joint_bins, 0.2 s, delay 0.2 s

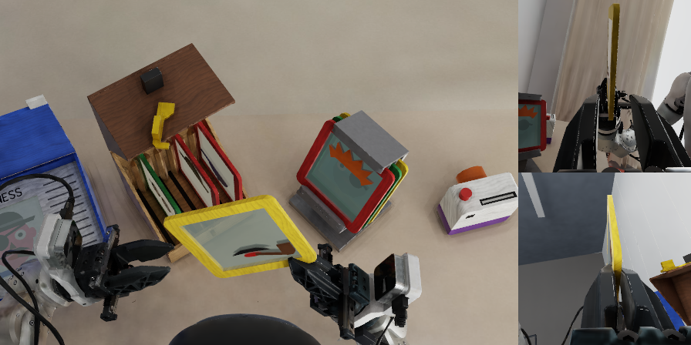R joints -17 -35 39 -11 81 -33 55, 218 -30 232, 15 66 74, 98 0 -19, 5. L joints -10 37 11 -7 -67 22 -80, 215 111 214, 10 -87 48, -98 0 20, 23. Camera -3 -3 859, 45 3 -89, 7 -100 1

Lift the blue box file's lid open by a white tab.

128 128 128 128 128 128 128 0 122 122 122 107 124 136 154 75
